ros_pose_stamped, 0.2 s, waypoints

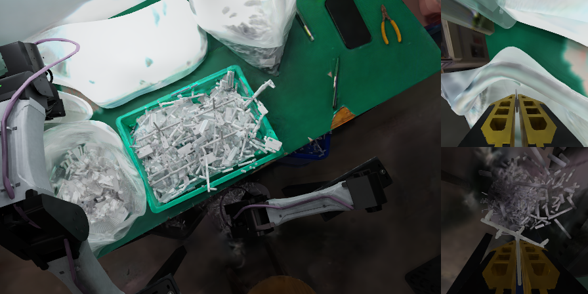R 57 -88 -484, 4 6 -100, 86 50 6, 4. L 551 310 69, 32 50 -80, -13 -82 -56, 4. Camera 152 0 749, 15 -8 -99, -48 -88 0
right_pose: {position: {x: 0.0568, y: -0.0883, z: -0.4837}, orientation: {x: -0.499, y: -0.866, z: -0.036, w: 0.000}}
right_gripper: {position: 0.0043}
left_pose: {position: {x: 0.5512, y: 0.3095, z: 0.0685}, orientation: {x: -0.944, y: 0.107, z: -0.136, w: 0.282}}
left_gripper: {position: 0.0036}

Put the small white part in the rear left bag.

right_pose: {position: {x: 0.0528, y: -0.1109, z: -0.4956}, orientation: {x: -0.500, y: -0.866, z: -0.002, w: 0.001}}
right_gripper: {position: 0.0000}
left_gripper: {position: 0.0000}
